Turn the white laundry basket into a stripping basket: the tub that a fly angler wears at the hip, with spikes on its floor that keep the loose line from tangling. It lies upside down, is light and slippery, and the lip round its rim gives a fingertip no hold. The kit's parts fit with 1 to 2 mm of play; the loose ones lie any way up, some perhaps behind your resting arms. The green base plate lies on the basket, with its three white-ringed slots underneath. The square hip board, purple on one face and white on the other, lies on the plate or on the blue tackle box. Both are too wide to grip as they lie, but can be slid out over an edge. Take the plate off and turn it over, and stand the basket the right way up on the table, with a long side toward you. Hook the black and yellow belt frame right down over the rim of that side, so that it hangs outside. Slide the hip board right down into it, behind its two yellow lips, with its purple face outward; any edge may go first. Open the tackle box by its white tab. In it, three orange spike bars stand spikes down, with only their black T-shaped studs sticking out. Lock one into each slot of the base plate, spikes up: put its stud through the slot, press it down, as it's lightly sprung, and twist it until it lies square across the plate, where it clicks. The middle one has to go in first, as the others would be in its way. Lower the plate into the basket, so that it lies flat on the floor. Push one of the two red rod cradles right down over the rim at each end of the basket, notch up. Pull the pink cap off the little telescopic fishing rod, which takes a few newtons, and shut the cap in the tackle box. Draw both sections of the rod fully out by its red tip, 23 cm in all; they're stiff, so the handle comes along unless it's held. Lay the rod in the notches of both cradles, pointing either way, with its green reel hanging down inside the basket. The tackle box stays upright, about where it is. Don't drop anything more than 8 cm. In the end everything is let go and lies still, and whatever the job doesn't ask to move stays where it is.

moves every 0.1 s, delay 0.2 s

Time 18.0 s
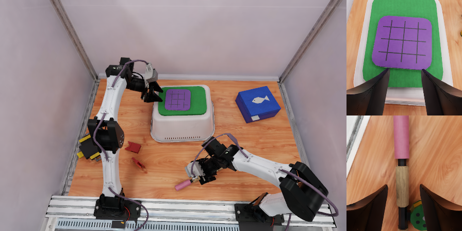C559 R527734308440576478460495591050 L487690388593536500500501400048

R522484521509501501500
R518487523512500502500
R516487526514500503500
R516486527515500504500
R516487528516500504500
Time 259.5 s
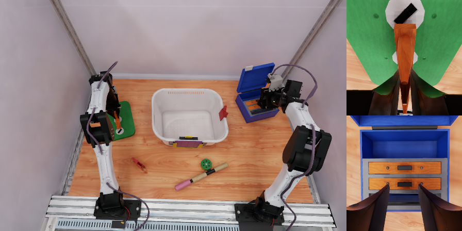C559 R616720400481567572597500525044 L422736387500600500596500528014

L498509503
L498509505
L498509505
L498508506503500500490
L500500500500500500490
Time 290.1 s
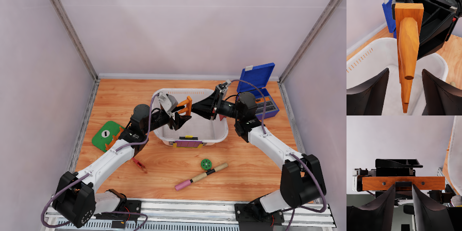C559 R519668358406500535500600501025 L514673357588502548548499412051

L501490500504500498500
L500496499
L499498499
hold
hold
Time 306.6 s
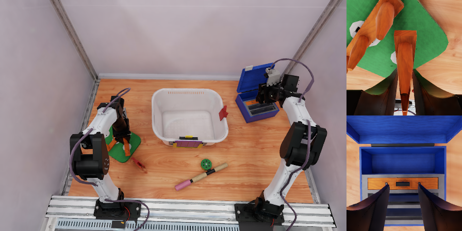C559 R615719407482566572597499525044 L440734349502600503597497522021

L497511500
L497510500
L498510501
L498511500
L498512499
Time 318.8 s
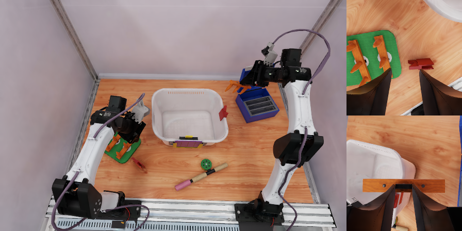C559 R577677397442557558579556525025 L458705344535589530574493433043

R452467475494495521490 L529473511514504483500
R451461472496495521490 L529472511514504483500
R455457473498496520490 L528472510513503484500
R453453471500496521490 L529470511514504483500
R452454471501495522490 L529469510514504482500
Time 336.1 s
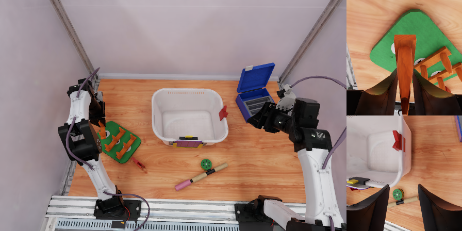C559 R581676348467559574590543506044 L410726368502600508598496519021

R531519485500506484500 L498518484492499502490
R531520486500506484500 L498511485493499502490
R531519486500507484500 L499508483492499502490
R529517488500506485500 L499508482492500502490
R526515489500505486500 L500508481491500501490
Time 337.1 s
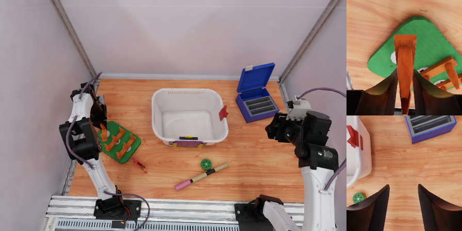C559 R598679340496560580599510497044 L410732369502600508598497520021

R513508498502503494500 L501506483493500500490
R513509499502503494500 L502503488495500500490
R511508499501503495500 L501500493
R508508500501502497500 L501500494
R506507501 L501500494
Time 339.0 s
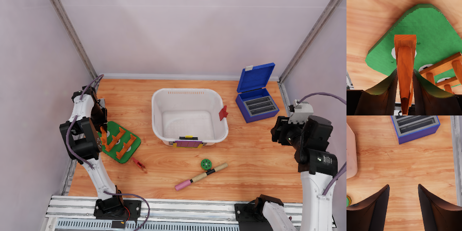C559 R603680338505558581600500494044 L410734364501600501598499520021

R501504501
R501504501
R501505501
R501504501
R501505501
R501505501
R501505501
R501505500
R501505500
R501504500
R501502501
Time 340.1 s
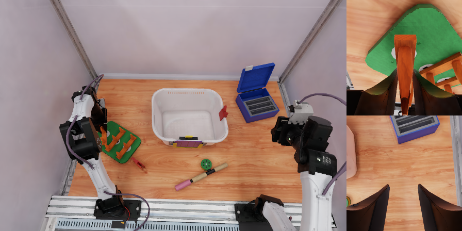C559 R604681338505558581600500493044 L410734364501600501598499520021

R501502501
R500502501 L499501503
R500502501 L498502505
R500502500 L497504507500499500490
R501502500 L496505509
R501502500 L495507511
R500502500 L495510511500498500490
R500502501 L496514508
R500502500 L497516506
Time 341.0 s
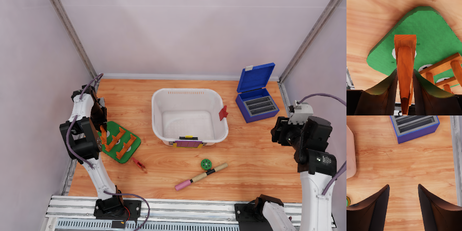C559 R604681339505558581600500493044 L410734365501600502598499520021

R500502500 L496516506
R500502500 L496517507
R500502500 L496519506
R500502500 L497522505
R500502500 L497523503
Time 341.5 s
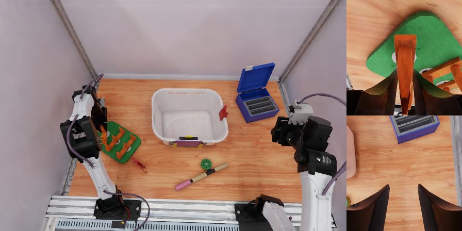C559 R604681339505558581600500493044 L409735366501600502598499521021

R500502500 L498524502
R500502501 L498524503
R500502501 L497523503
R500502501 L497523504
R500502500 L497523503
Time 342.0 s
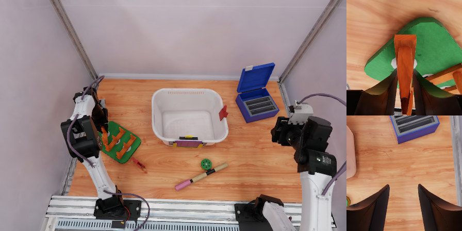C559 R604681339505558581600500493044 L409739366501600502598499521021

R500502500 L498523503
L498524502
L498524502
L498524502
L500500500500500500490
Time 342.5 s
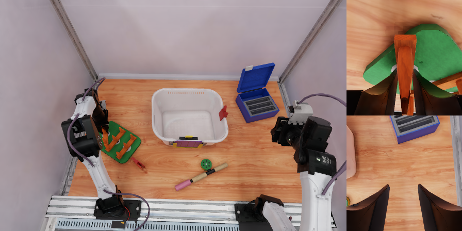C559 R604681339505558581600500493044 L409742367500600502598499521021

hold
L500500500
hold
L501505498
L502509496
L502510496
L503513495500504500490
L503516494499508500490
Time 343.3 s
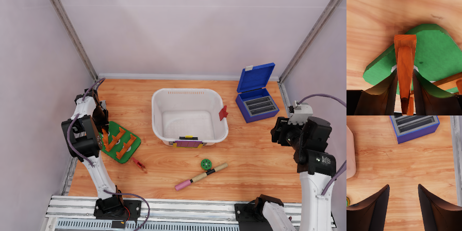C559 R604682339505558581600500493044 L409742366500600503598500521021

L503517494499509500490
L503516495498515500490
L503516495497521500490
L503516495497527500490
L503516495497530500490
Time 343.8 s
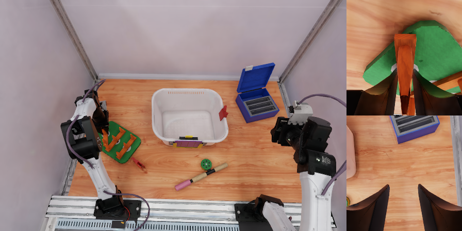C559 R604682339505558581600500493044 L409742366499600505599500517021

L503515495497531500490
L503514494496532500490
L503513493496532500490
L502512493496532500490
L502510492496532500490
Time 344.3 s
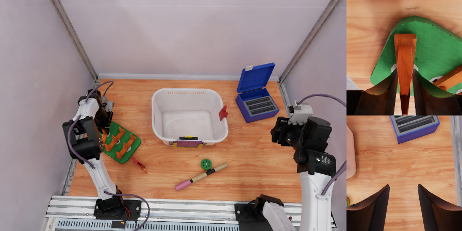C559 R604682339505558581600500493044 L410742366499600505599501487021

L502509492496531500490
L502508493496530500490
L502507493496529500490
L502507494497522500490
L501507494497516499490
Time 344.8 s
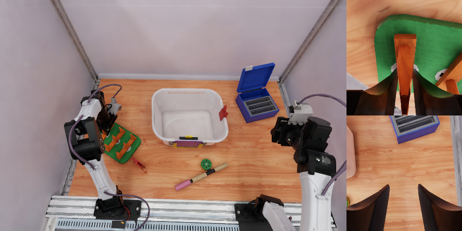C559 R604682339505558581600500493044 L411742366500600505590502457021

L501507494497510499490
L501507495497507499490
L502507495497506499490
L502507495497505499490
L502507495497505499490
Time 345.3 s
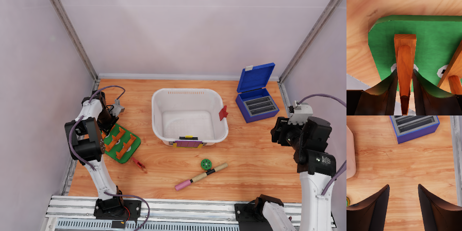C559 R604682339505558581600500493044 L411742366500600504584502446021

L502507495497505499490
L502507495497505499490
L502507496498505499490
L502507496498504499490
L502507496498504499490
L502507495497504499490
L502507495497504499490
L502507495497504499490
L502507495497504499490
L502507496497504499490
L501507496498504500490
L501507496498504500490
L501507496498503500490
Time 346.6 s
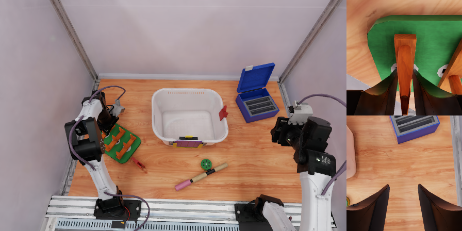C559 R604682339505558581600500493044 L411742366500600504583502445021

L501507495497503499490
L501507495497503499490
L501507495497503499490
L501507496498503499490
L501507496498503500490
L501505497498502500518
L501503498499501500518
L501490497499501500517
L501478498
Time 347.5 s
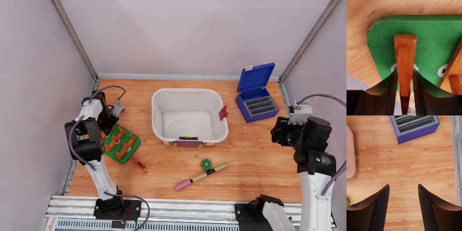C559 R604682339505558581600500493044 L411742365500600504583502444029

L502461499
L501445503
L503438504506501498500
L507440500509500496500
L516455491512500492500
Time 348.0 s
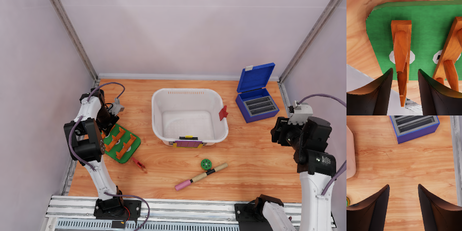C559 R604682339505558581600500493044 L411734365500600501583500444038

L522469488516500487500
L524482490518500486500
L523490495519500486500
L521494504520500487500
L521495508521500487500
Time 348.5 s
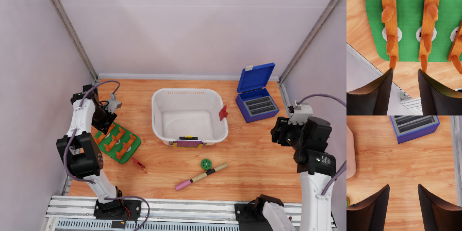C559 R604682339505558581600500493044 L416720358507599513583501445038

L520495509521500487500
L519492510522500487500
L517496512520500488500
L515500513518499489500
L511501515515499491500
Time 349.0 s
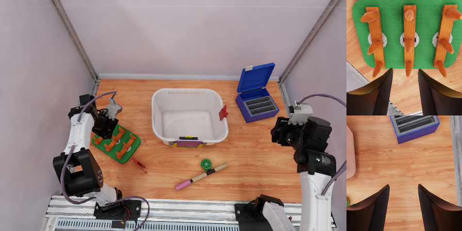C559 R604682339505558581600500493044 L422720353519594529583500445038

L508503516512499493500
L504502518510500495500
L503502517509500496500
L503503515507500496500
L503505513507500496500
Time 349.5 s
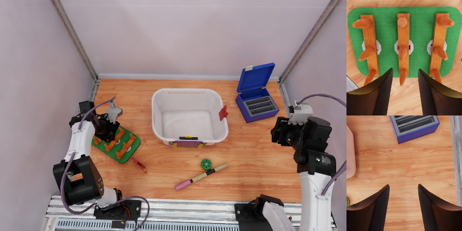C559 R604682339505558581600500493044 L424723353524590537584500445038

L503505513506500496500
L503504513506500496500
L503500513506500496500
L503499513506500496500
L503499512505500496500
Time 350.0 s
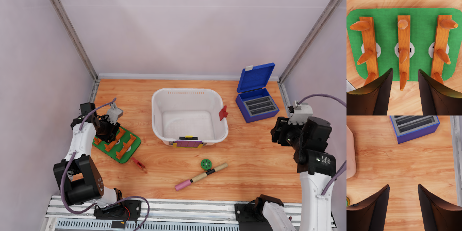C559 R604682339505558581600500493044 L425725353524589538584501445038

L503499511505500496500
L503499511504500496500
L503499511504500496500
L503499511504500496500
L503499511504500496500
L503499511504500496500
L503499510504499496500
L502500508503499497500
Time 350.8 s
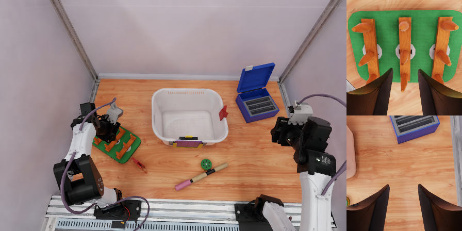C559 R604682339505558581600500493044 L425725354524589539584502445038

L501500505
L500501503
L500502501
L500502501
L500502501
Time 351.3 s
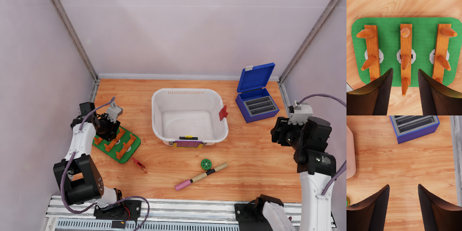C559 R604682339505558581600500493044 L425724356526587542584501446038

L500502501
L500502501
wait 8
L500509500
L500518499
L500526499
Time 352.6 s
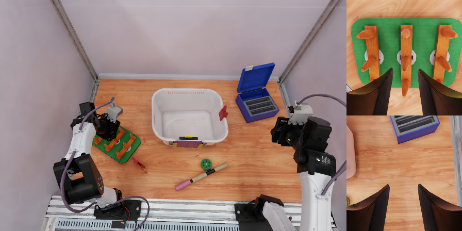C559 R604682339505558581600500493044 L425725356526587542584501446038

L500530498
L499524501
L499519503
L498514504502501501492
L499514503502501501492
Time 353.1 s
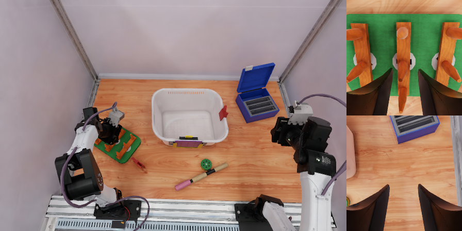C559 R604682339505558581600500493044 L426734355527587541584499446038

L499511502501501500494
L500507500
L500502501501501501470
L500501500501501501470
L500501499501501501481
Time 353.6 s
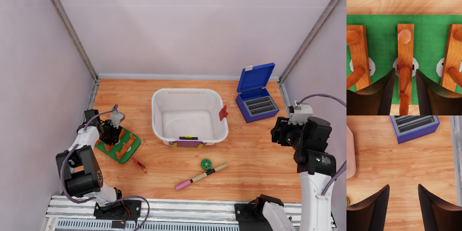C559 R604682339505558581600500493044 L425738356527587542584499446025

L501502498500501501488
L501502497500501501488
L500501498500501501488
L500501498
L500501498
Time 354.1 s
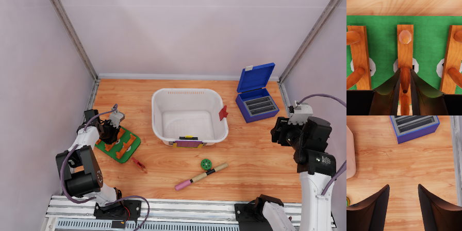C559 R604682339505558581600500493044 L425738356527586543584500446013

L500489498
L500477497
L501463498
L500450499
L502435506502499502490
L504428511504497502490
L512424513503493501490
L519424513501491501490
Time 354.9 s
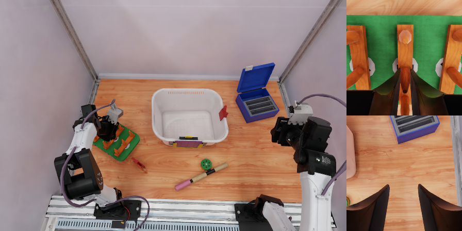C559 R604682339505558581600500493044 L425728357528587541585498447013

L528425512500488501490
L532427512500486501490
L534437509499485500490
L535447506498484500490
L529464504497485501490
